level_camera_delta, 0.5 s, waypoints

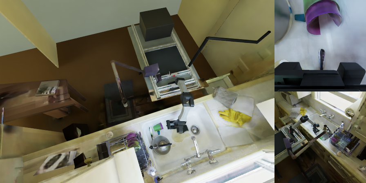R 405 1474 182, -33 94 -4, -11 1 99, 37. Camera 1313, 0 93 38, 100 0 0

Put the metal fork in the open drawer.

R501502508502499500463
